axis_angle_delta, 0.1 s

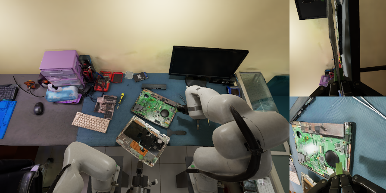R 371 -169 90, 29 50 -82, -26 -78 -57, 0. L 64 82 42, 100 -8 -1, -1 -2 -100, 5. Camera -118 33 1178, 48 2 -88, 1 -100 -2

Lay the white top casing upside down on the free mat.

right position: -1.1 0.1 -2.9; rotation: -0.23 0.78 -0.58 6.8
left position: -0.2 0.2 -0.2; rotation: 0.86 -0.45 0.24 0.7; gripper: 0.0
